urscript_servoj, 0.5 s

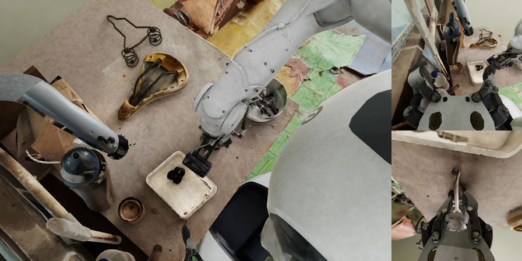R joints -10 -77 -29 -89 -26 -9 61, 296 -24 19, 0 0 -100, 99 14 0, 21. L joints 167 -90 -102 -138 87 -14 27, 186 274 258, 97 -12 -20, -13 -99 -5, 120. Camera 123 225 929, 24 -24 -94, -71 -70 0
servoj([-0.1706, -1.3402, -0.5075, -1.5592, -0.4581, -0.1514, 1.0633]) # right
rq_move(210) # right
servoj([2.9172, -1.5745, -1.7862, -2.4062, 1.5220, -0.2464, 0.4800]) # left
rq_move(0) # left

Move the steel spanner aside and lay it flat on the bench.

servoj([-0.1709, -1.3410, -0.5090, -1.5600, -0.4619, -0.1546, 1.0620]) # right
rq_move(255) # right
